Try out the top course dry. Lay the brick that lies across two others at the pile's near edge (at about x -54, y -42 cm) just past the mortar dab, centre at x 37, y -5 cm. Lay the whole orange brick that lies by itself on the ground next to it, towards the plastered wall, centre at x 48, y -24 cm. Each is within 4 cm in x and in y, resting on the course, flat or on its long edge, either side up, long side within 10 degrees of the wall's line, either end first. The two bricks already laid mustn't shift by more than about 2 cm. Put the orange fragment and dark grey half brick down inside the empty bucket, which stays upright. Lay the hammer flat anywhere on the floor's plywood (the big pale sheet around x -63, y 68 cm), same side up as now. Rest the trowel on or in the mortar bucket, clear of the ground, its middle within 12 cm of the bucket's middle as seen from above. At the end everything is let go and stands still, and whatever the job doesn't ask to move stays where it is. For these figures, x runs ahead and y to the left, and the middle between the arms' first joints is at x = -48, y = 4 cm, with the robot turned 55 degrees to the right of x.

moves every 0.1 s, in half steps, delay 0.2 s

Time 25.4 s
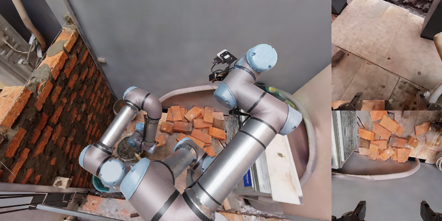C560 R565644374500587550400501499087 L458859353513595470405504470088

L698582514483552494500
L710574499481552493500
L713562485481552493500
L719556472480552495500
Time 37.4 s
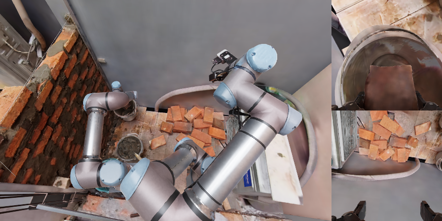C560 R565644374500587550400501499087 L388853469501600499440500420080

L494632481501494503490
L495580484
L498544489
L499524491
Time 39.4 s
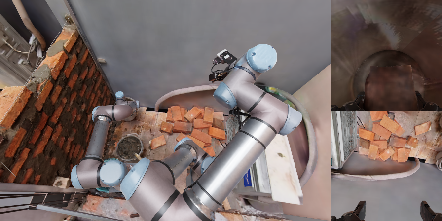C560 R565644374500587550400501499087 L387880466500600500443500418080

L501524498500500500514
L501516498500500500508
L501510498500500500508
L501508496498500499508
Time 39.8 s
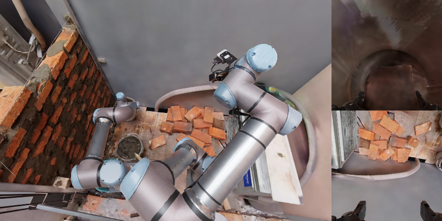C560 R565644374500587550400501499087 L387883466500600500443500418080

L501506496498500499508
L501504496
hold
hold
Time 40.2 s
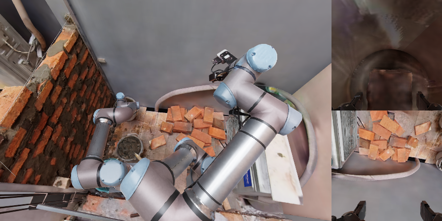C560 R565644374500587550400501499087 L387884466500600500443500418088

hold
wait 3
L499486502
L499474502
L501462504
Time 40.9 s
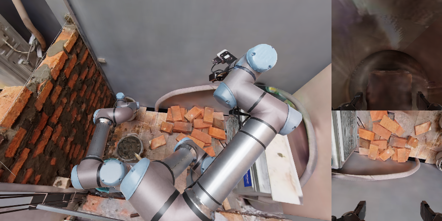C560 R565644374500587550400501499087 L387884465500600499443499418088

L500450506
L501448504
L501458504
L501470504
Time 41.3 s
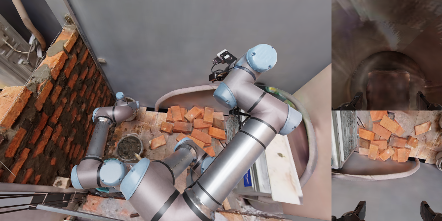C560 R565644374500587550400501499087 L387880465500600499443499418088

L500480506
L500488506
L500492506
L501496504
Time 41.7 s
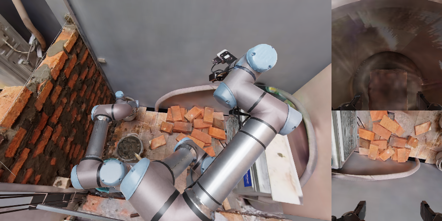C560 R565644374500587550400501499087 L387877465500600499443499418088

hold
hold
hold
hold
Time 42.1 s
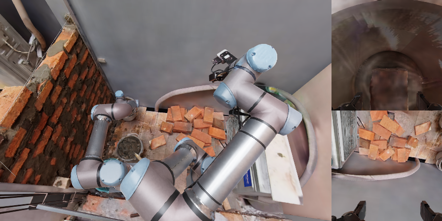C560 R565644374500587550400501499087 L387876466500600500443500418088

hold
L501504498
L499506496
L499506496
L499504496
hold
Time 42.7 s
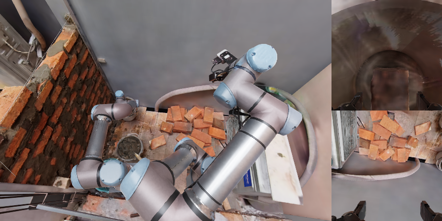C560 R565644374500587550400501499087 L387876466500600500443500418088

hold
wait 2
L499486496498502499500
L498448489492508497500
L495390473484516497500
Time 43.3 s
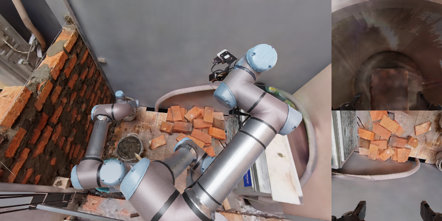C560 R565644374500587550400501499087 L387876466500600499443499418088

L491324452477524494500
L490274418469532491500
L493308428474526491500
L493290403472528490500
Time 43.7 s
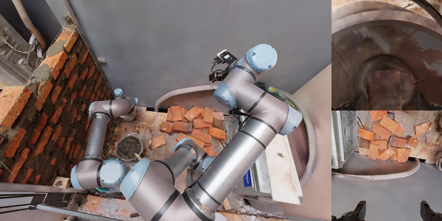C560 R565644374500587550400501499087 L387866462501600493439495421088

L497288385472528488500
L500292373472526488500
L499324387478522490500
L501376418484516492500
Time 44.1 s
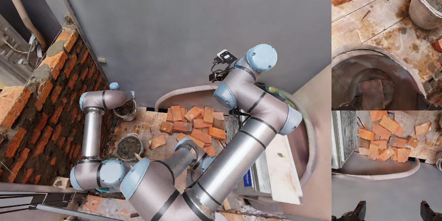C560 R565644374500587550400501499087 L386838449504598479428488432088

L501422449491510495500
L500456475495504496500
L499476489
L499486497
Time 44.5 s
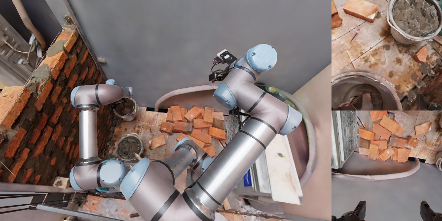C560 R565644374500587550400501499087 L386824439505596472423486437088

L498492499
L499494502
L499496502
hold
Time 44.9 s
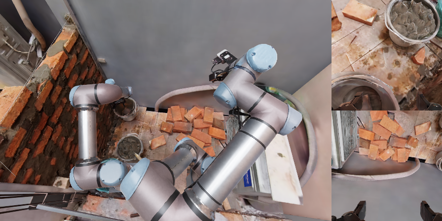C560 R565644374500587550400501499087 L386823439505596472423486437088

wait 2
L489532483497504501500
L460606433489512501500
L424704359476524496500
L431694364478522497500
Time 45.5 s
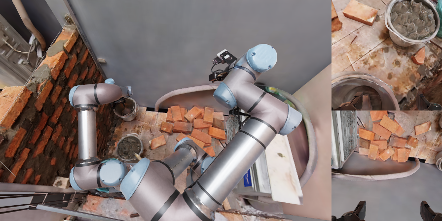C560 R565644374500587550400501499087 L385824438505596472423486438088

L411756298468530493500
L435698338475524493500
L429734283468530489500
L449678328475522492500
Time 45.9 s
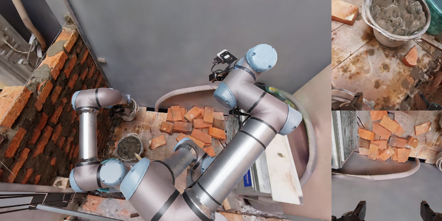C560 R565644374500587550400501499087 L376850419504592461417481448088

L449690298472526488500
L466640347480518491500
L472622359482516492500
L483582403487510494500
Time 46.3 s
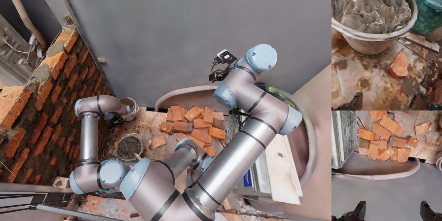C560 R565644374500587550400501499087 L370870400503588452412480458088

L490554437493508495500
L494530462496504499500
L496518480
L498510489
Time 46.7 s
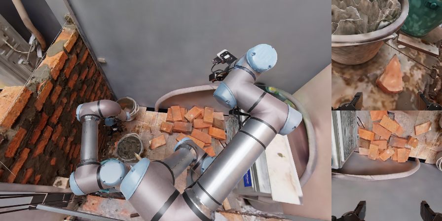C560 R565644374500587550400501499087 L367881387503585447409480464088

L499506489
L500504494
L501502496
hold
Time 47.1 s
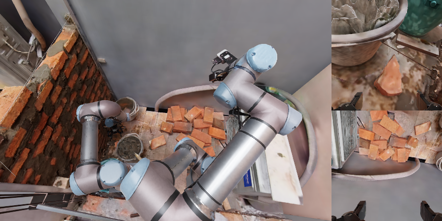C560 R565644374500587550400501499087 L367882386502585447409480464088

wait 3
L501510496
L501520490
L503530484500498500500
L503536480
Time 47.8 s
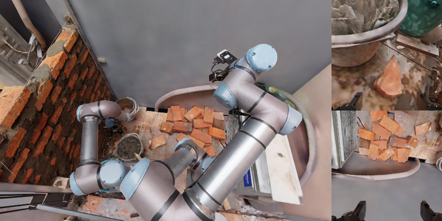C560 R565644374500587550400501499087 L367883385502584446409480464088

L503540478501496498500
L502542477
L500532481
L500532481
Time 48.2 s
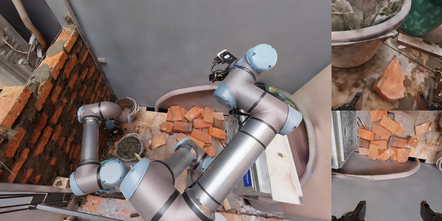C560 R565644374500587550400501499087 L367887382503584446409480463088

L500534481
L501536479
L502540477
L502542477
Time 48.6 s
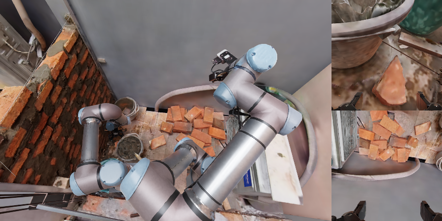C560 R565644374500587550400501499087 L368891380504584447409480463088

L500542477
L500540477
L499536478
L500530483
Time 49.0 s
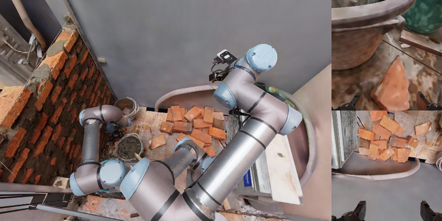C560 R565644374500587550400501499087 L368896377504584447409480462088

L500520487500498500460
L500512494500498500460
L499506497500498500460
hold
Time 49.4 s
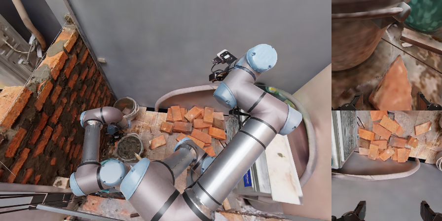C560 R565644374500587550400501499087 L368899374504584446409480462088

L498502499500500500460
L500502500500500500460
L500502500500500500460
L500502500500500500460
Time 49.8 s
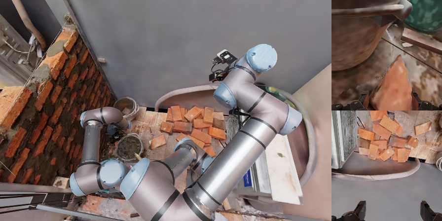C560 R565644374500587550400501499087 L368900374504584446410480462072

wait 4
L494490500
L490478499
L486468497
L481458500
L480452504
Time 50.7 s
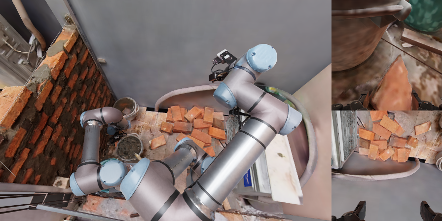C560 R565644374500587550400501499087 L368899374504584446410480462072

L478452501
L480458502
L484468503
L490480503
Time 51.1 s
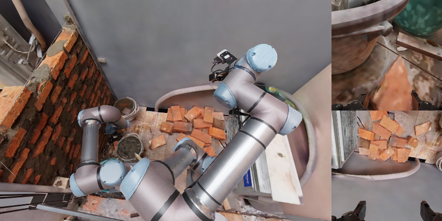C560 R565644374500587550400501499087 L366894373504584446410480462072

L494488504
L496492505
L496494505
L496494505
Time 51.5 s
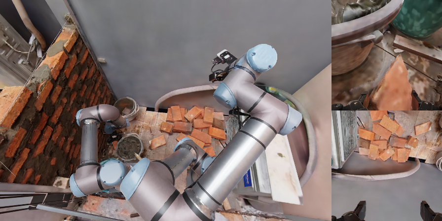C560 R565644374500587550400501499087 L365892373504584446410480462072

L496496505
L499498504
hold
hold
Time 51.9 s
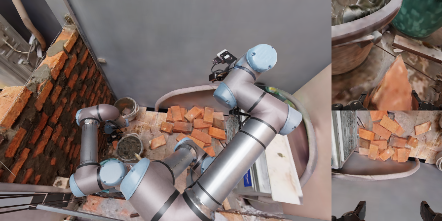C560 R565644374500587550400501499087 L364891374504584446410480462072

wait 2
L501482515504504501490
L504434554510514501490
L512374601518526502490
L523318637526538505490
L532292646528542503490
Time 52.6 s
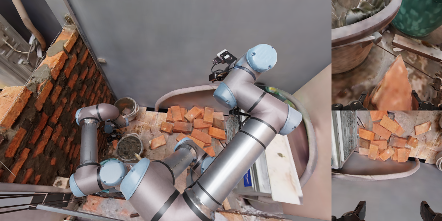C560 R565644374500587550400501499087 L364888376503585448409481463072

L528332614524534504490
L528364586518528502490
L518414551512518502490
L511448529506512502490
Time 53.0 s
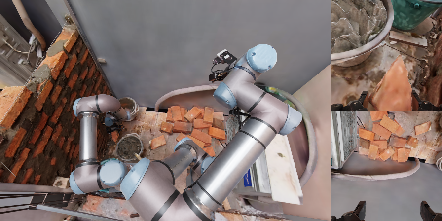C560 R565644374500587550400501499087 L367867392494590457405483476072

L507472515504506501490
L504486508
L503494503
hold
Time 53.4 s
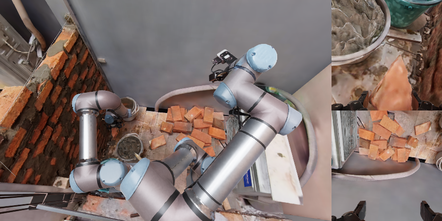C560 R565644374500587550400501499087 L369859397491592461403483481072

hold
L498484542504506499490
L497434645515520501490
L499360773530538504490
L501368754528536503490
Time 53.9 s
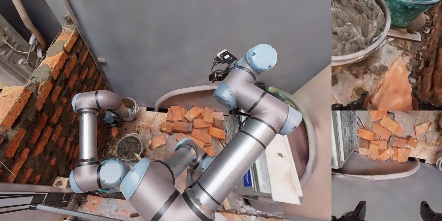C560 R565644374500587550400501499087 L369857400491592463403483482072

L503390700522528503490
L513342744528536505490
L511376684520526505490
L521324734527536507490
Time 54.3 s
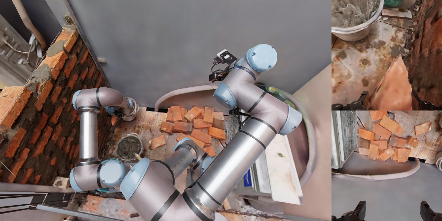C560 R565644374500587550400501499087 L369844426485595474402483493072

L519360678520526505490
L520362663520526505490
L515402611514518503490
L509436571508512503490
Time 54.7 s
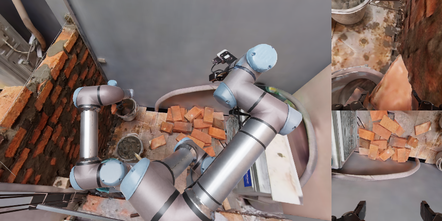C560 R565644374500587550400501499087 L371824453480597487402480505072

L505462540504506501490
L502482520
L501490511
L501496504
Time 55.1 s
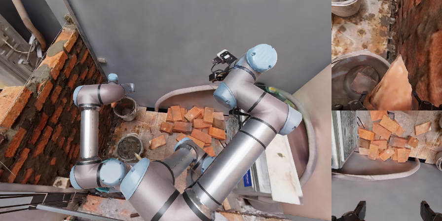C560 R565644374500587550400501499087 L372817461479597491403479509072

hold
hold
hold
hold
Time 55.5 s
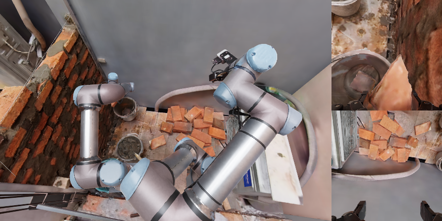C560 R565644374500587550400501499087 L372816462478597491403479509072

L504522506
L516578522
L534656537
L552738539
L546708531
L555738519
L552734503
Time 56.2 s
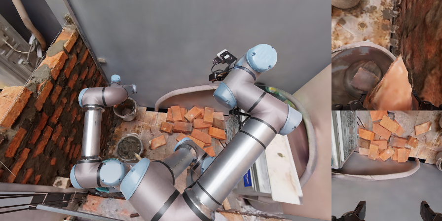C560 R565644374500587550400501499087 L376834467478597491403479509072

L547708493
L536654489
L521600488
L512556489
